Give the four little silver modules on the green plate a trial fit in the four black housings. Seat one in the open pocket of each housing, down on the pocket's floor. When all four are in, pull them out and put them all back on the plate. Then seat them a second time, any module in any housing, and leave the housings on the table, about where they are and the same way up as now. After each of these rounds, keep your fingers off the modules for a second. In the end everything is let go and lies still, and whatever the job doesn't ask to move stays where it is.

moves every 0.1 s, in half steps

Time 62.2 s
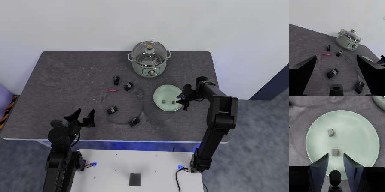C559 R549719374439577520530500595031 L428679340532513594588460476088

R509508488497496501500
R508506490
R504502491
R498500493
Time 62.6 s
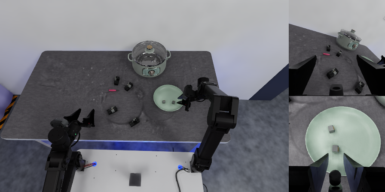C559 R551720374439577519529500596031 L428679340532513594588460476088

R497498492
R497498492
R496498494
R496498494
R496498494
R497498497
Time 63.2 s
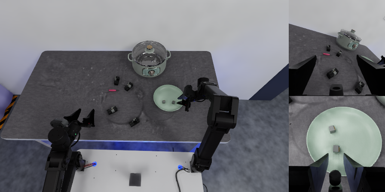C559 R550720373439577518529501596031 L428679340532513594588460476088

R497498497
hold
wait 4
R497508501499502497500
R496514500
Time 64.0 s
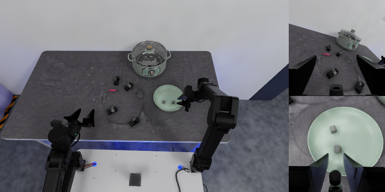C559 R550721373438577518529501596031 L428679340532513594588460476088

R497520503501504498500
R498522506
R500518504
R500518504499504497500
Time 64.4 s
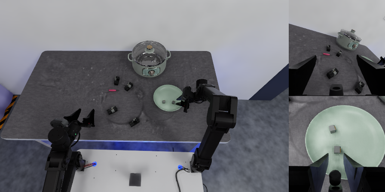C559 R549723373438576519530500595031 L428679340532513594588460476088

R499518504499506497500
R499516504
R498516506
R497516507
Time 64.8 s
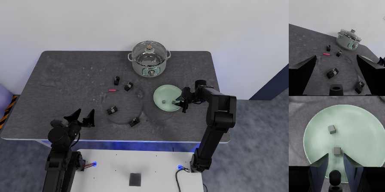C559 R548725373439576520532500595031 L428679340532513594588460476088

R500516504
R503512503
R504508501
R504508501
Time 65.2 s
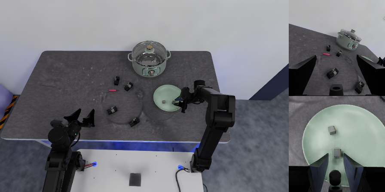C559 R547726374438576520531501595031 L428679340532513594588460476088

R506508502
R506508502
R504506501
hold
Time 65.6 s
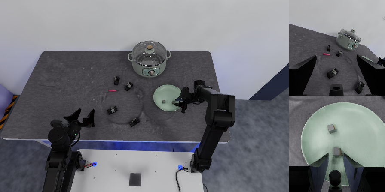C559 R547726374439577520532500595031 L428679340532513594588460476088

hold
hold
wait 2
R500500500500500500478
R500500500500500500478
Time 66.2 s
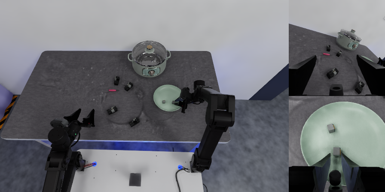C559 R547727374440577520532501595019 L428679340532513594588460476088

R500500500500500500487
R500500500500500500494
R503488499500500500494
R505476498500500500494
R495462490500506500490
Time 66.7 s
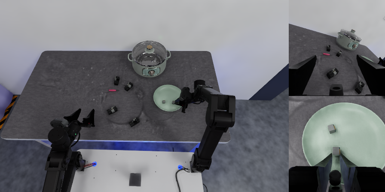C559 R548725373440577520533501595015 L428679340532513594588460476088

R487452484502510501490
R466456472501516503504
R451464465503518503500
R443470464503520503490
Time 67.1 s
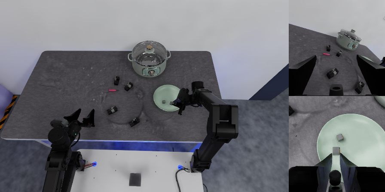C559 R542718368441577525539501592015 L428679340532513594588460476088

R444472468503522503490
R443476470503524503504
R441480469505524504500
R441482469505524504490
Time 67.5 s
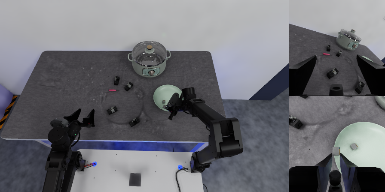C559 R531715360444576532550501586015 L428679340532513594588460476088

R440482471505524504490
R440484473505524504504
R440484473505526504500
R442486474505526504490
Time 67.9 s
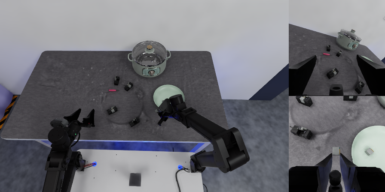C559 R519714352447575539560500580015 L428679340532513594588460476088

R441486476507526505490
R439490475507526505504
R438490477507526505500
R438492477506526507490
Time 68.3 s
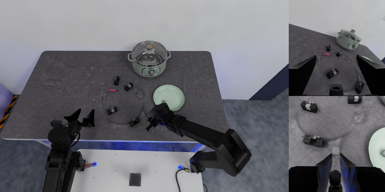C559 R506713345452574547569499572015 L428679340532513594588460476088

R443494481506526507490
R463490495506520507504
R468488501508516507500
R467492498507514505490
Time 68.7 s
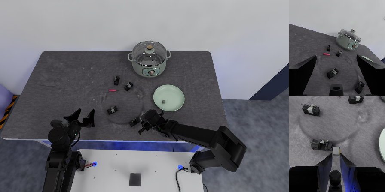C559 R498715340457573553577500564015 L428679340532513594588460476088

R469492497507512505490
R476492502507512505504
R477494504507510505500
R481492506507508505490
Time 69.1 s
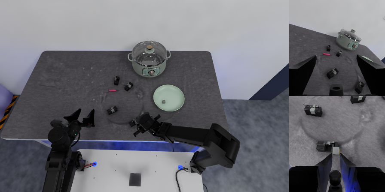C559 R494716338459573555580499561015 L428679340532513594588460476088

R483492506504508506490
R484494509505508504504
R486494508505506504500
R488496508507506505490
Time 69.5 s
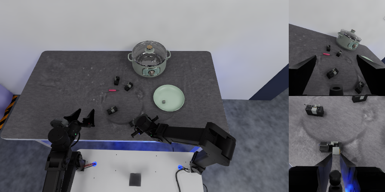C559 R491717337460573556581499559015 L428679340532513594588460476088

R486496510507504505490
R488498510505504504504
R490492509505502504500
R495488509505502504490
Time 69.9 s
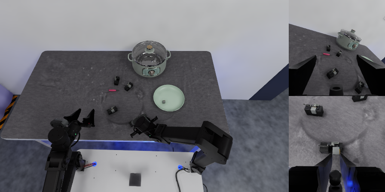C559 R490719338460572556581500558015 L428679340532513594588460476088

R495486509505502504490
R495488509505502504504
R495488509505502504500
R495488509505502504490
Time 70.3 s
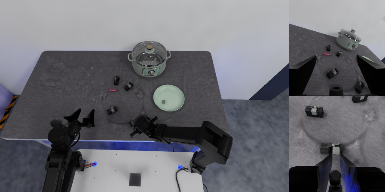C559 R490719338460572557582500558015 L428679340532513594588460476088

R498490506
R499492504502502501504
R499494502
R500498500500500500490
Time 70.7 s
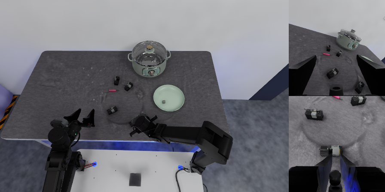C559 R489717339460570558582500557015 L428679340532513594588460476088

hold
R503502499500500500504
R493506495
R486510491501500498490
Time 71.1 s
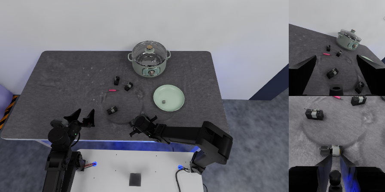C559 R489718338460571558582500557015 L428679340532513594588460476088

R486518492
R490518498502502501504
R496512500
R499512504500502500490
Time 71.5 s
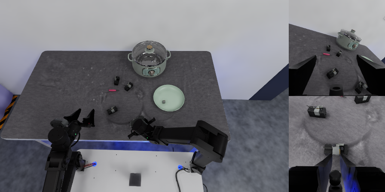C559 R487720337460570559582499558015 L428679340532513594588460476088

R499514504
R499518504500500500504
R498514506
R499518504499500502490
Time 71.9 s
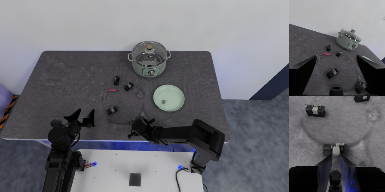C559 R486722338460570559582499557015 L428679340532513594588460476088

R498520499
R498514499498500499504
R498506499
R498504499500498500490
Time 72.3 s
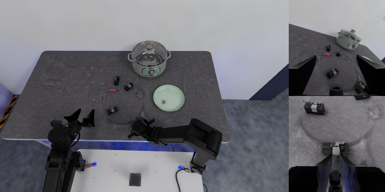C559 R486724338460570559582499557015 L428679340532513594588460476088

hold
R498502499500498500504
R501504498
R501504498498500499490
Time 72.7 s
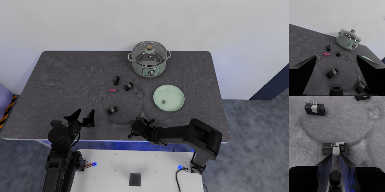C559 R486724338460570559582499557015 L428679340532513594588460476088

hold
R501502498498500499504
R500500500500500500517
R500500500500500500517
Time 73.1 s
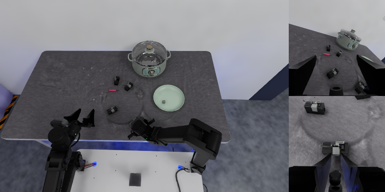C559 R486725338460570559582499557019 L428679340532513594588460476088

R500500500500500500512
hold
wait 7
R503496497
R507494492
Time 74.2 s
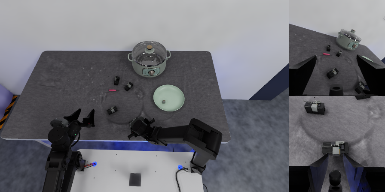C559 R486724338460570559582499557031 L428679340532513594588460476088

R511496489
R513502488
R509502493500500500474
R505500498502502501474
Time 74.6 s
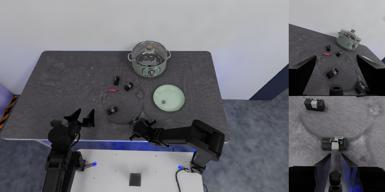C559 R488725336460571558582499558012 L428679340532513594588460476088

R500496500501502503486
R501496503
R501496503
R501496503
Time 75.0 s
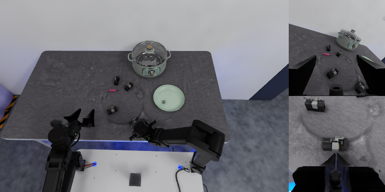C559 R488725336460571558582500557002 L428679340532513594588460476088

hold
R501504503
R499510502
R497514503
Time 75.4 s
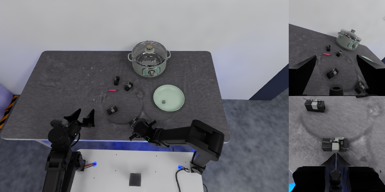C559 R488725336459570559582500557002 L428679340532513594588460476088

R495514507
R495508509
R494502511
R495498509
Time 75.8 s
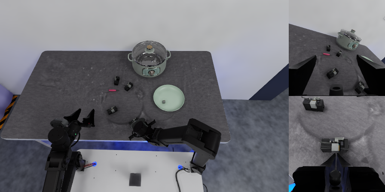C559 R487727337460570559583500556002 L428679340532513594588460476088

R496500505
hold
hold
hold
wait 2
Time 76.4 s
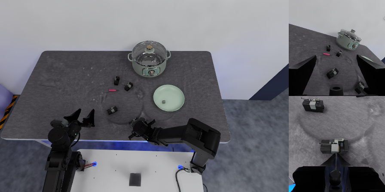C559 R487727338460570559583500556002 L428679340532513594588460476088

hold
hold
hold
R505496491 L505502515497500503492
R511492483 L508504529493500506492
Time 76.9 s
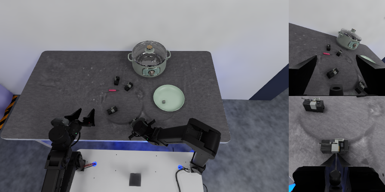C559 R487727338460570559582500557002 L429680341532514594589460476085

R530484482501506498500 L513508550488500510486
R546482485501512498500 L517510562486500514490
R564480494503518499507 L520514567486500514486
R573482500503520499507 L519516569488500515491
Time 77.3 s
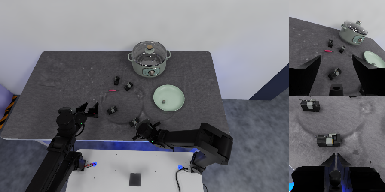C559 R495722334463570561585500552005 L433684353531529590591465480066

R577482506503520499509 L519520569488500515486
R576482507501520498506 L520522567485500516490
R578482508501520498510 L520522567485500516486
R578482508503522499508 L520524567485500516491
